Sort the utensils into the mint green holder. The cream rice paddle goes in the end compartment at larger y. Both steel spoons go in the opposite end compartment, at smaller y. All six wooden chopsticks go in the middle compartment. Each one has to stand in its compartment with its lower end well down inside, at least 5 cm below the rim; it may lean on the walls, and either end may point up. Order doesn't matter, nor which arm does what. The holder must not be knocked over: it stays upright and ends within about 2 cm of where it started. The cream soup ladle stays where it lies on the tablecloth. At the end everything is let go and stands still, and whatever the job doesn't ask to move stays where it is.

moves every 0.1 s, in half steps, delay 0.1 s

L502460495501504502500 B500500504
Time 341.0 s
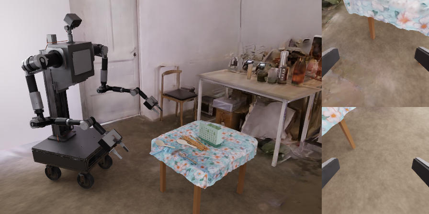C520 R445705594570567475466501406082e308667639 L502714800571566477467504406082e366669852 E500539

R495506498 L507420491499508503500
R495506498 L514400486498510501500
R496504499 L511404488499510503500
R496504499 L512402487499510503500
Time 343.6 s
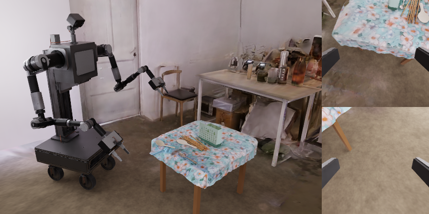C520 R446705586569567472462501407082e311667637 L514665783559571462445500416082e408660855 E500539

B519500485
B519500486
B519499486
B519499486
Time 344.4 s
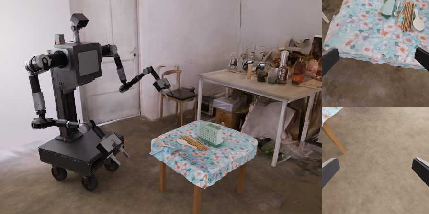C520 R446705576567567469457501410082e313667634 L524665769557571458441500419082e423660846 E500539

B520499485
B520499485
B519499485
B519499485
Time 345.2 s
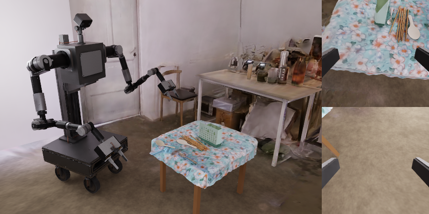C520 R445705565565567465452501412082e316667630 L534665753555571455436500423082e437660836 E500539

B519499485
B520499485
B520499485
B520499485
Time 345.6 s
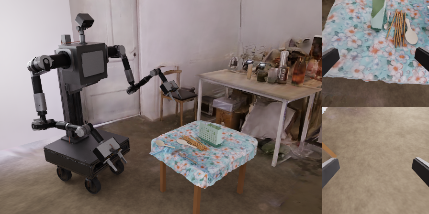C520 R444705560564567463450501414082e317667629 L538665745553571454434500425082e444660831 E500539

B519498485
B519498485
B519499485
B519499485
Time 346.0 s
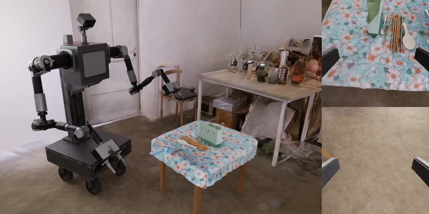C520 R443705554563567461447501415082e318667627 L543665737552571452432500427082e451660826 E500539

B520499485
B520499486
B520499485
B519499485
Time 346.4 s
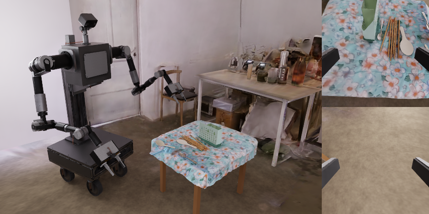C520 R442705549562567459445501417082e319667625 L547665729551571451430500429082e458660820 E500539

B519499485
B519499485
B519499485
B520499486
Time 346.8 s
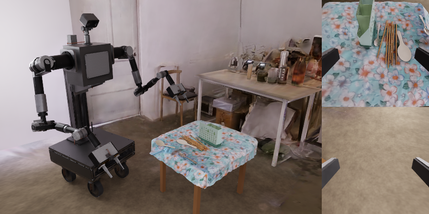C520 R441705544561567458443501418082e320667623 L550665721549571449428500431082e464660814 E500539

B520499486
B520499485
B520499485
B519499485
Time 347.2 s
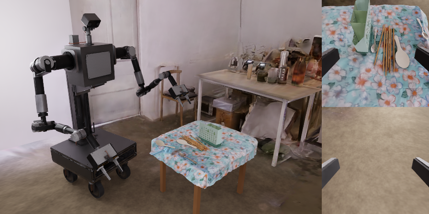C520 R440705539560567456440501420082e321667621 L554665712548571448426500433082e470660808 E500539

B519499485
B519499485
B519499485
B520499485
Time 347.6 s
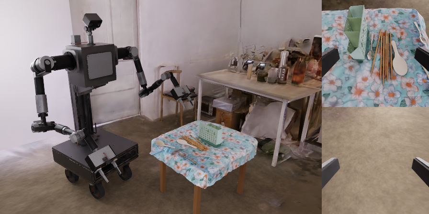C520 R438705533558567454438501422082e322667620 L557665704546571447424500435082e476660802 E500539

B520499486
B520499486
B515499489
B510499493
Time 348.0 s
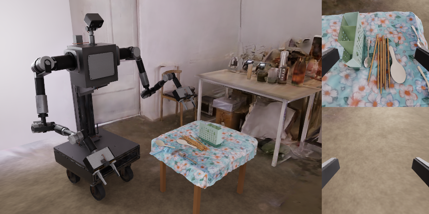C520 R437705528557567453436501423082e322667618 L560665695545571445423500437082e482660796 E500539

B505499496
hold
hold
hold
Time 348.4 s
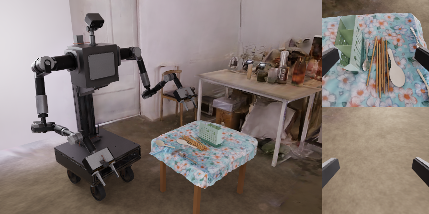C520 R436705527557567452435501424082e323667617 L561665693544571445422500437082e484660793 E500539

hold
L502506496e499500496
L508526485500494503500e496504485
L515550469500488506500e491506471
L516574450501484507500e485508455
L513592434501482507500e481510443
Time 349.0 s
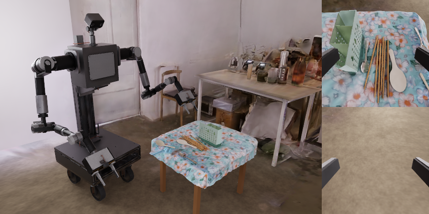C520 R436705527557567452435501424082e323667617 L564673688546572448426498432082e482661789 E500539

L503604419501484504500e476508437
L489610410503486503500e473506431
L472612398503490503500e471504425
L457606390502494499500e468500422
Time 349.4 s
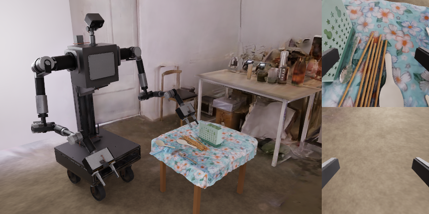C520 R436705527557567452435501424082e323667617 L565695671550574455435497424082e477663776 E500539

L441598387e468496425
L427588386502506496500e469494426
L423570390500510494500e472490432
L422558401500510497500e474490441
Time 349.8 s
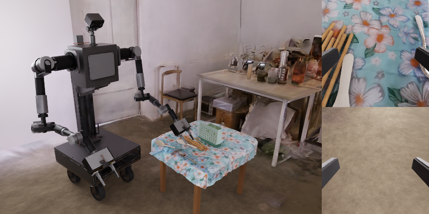C520 R436705527557567452435501424082e323667617 L553715648552573455435500424082e471662761 E500539

L430544417500510497500e479488450
L444530440500508497500e483492465
L465516464499506498500e489496481
L486506486e496498493
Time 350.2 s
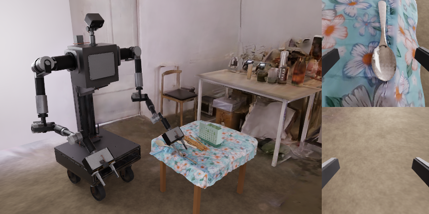C520 R436705527557567452435501424082e323667617 L540724633551571452430501428082e467660752 E500539

L497500497
hold
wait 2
L502504499502500499495
L503506497503500497495
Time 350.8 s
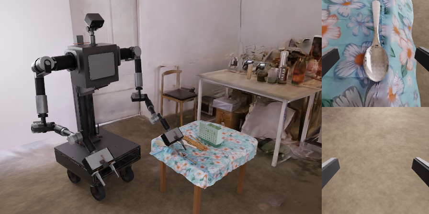C520 R436705527557567452435501424082e323667617 L539724632551571451430501429081e467660751 E500539

L503506497503500497489
L502506496503500497489e527492501
L502506496503500497489e533492501
L507504496503502495489
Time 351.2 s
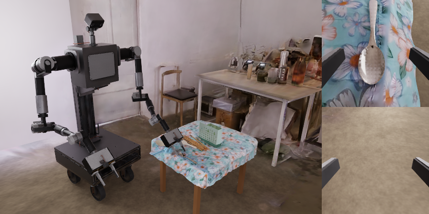C520 R436705527557567452435501424082e323667617 L539725630552571452430504429067e469659749 E500539

L506506498502500496489
L503506497503500497489
L500506500502500499489e521494500
L497506500500500500493e522496508
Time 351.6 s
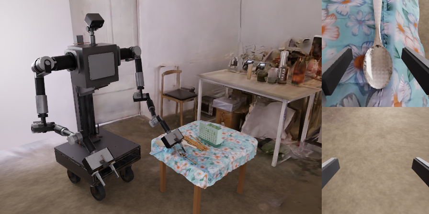C520 R436705527557567452435501424082e323667617 L540727630553571454430507429051e471658749 E500539

L497506503
L498506504
L497508503
L497506503
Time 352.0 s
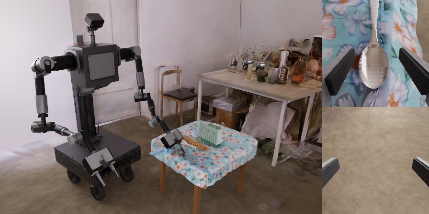C520 R436705527557567452435501424082e323667617 L539727630554571454430507429047e474657749 E500539

L495506504e516498507
L495508504e519498510
L498506504
L497506503
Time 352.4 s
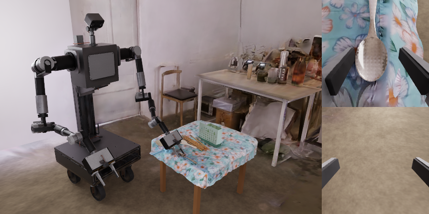C520 R436705527557567452435501424082e323667617 L538729631553571454430507429047e475657751 E500539

L498508504
L497506503
L497506503
L498506504e514498507
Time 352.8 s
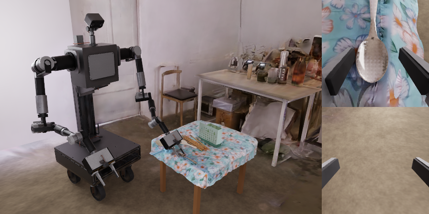C520 R436705527557567452435501424082e323667617 L538729631554570454430507429047e476657751 E500539

L497506505e514498507
L500500500
hold
hold
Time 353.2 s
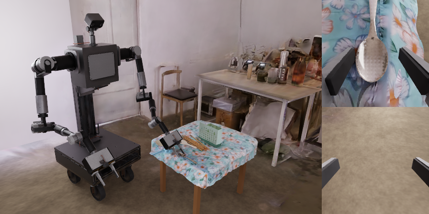C520 R436705527557567452435501424082e323667617 L538729631554570453430507429047e477657751 E500539

hold
L498504501500500500495
L497504503500500500495
L498504504500500500489
L497504503500500500489
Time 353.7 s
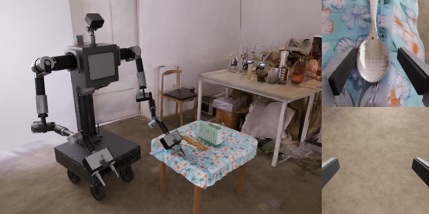C520 R436705527557567452435501424082e323667617 L538729631554570453430508429040e477657751 E500539

L498504501500500500489
L498504501498498501489
L500460497500498503489
L506416495501500502495e529492512
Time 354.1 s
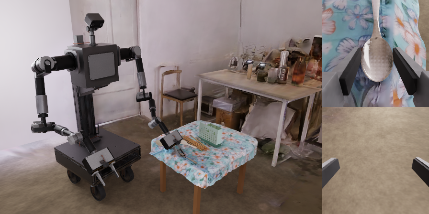C520 R436705527557567452435501424082e323667617 L538729632554570454430508429033e478657752 E500539

L506438492499502498495e526492509
L505482496499500498495
L500500500500500500505
hold
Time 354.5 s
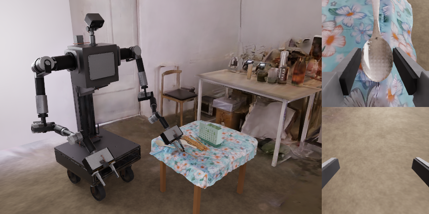C520 R436705527557567452435501424082e323667617 L539720631554570454430507429033e481656753 E500539

hold
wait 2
L513458510
L528416518
L546406527509512495500
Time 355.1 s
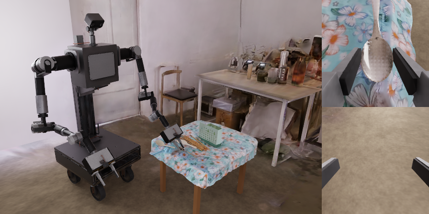C520 R436705527557567452435501424082e323667617 L539715633553571454429507429033e483656755 E500539

L557410533519524489500
L565414537522526486500
L566418538521528488500
L572418542521528488500
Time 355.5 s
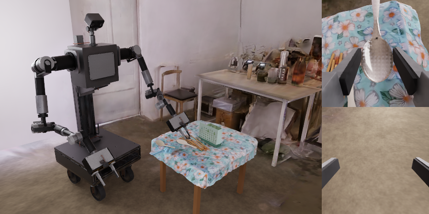C520 R436705527557567452435501424082e323667617 L551697640550574455420521445033e498649761 E500539

L576420543520528486500
L575422542520528486500
L576426546521528488500
L577426545519528489500
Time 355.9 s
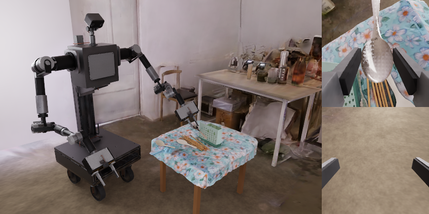C520 R436705527557567452435501424082e323667617 L565682649547577456412536468033e514637769 E500539

L578426546519528489500
L578426546518528487500
L578426546518528487500
L578428546519530489500
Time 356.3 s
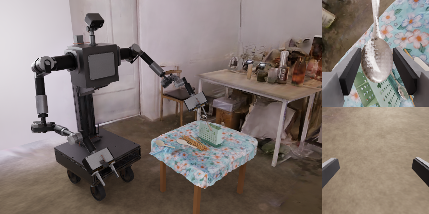C520 R436705527557567452435501424082e323667617 L580667659544579458411546495033e527621776 E500539

L580428548519530489500
L580428548518528487500e530436520
L578430546517530489500e524440516
L578432546517530489500
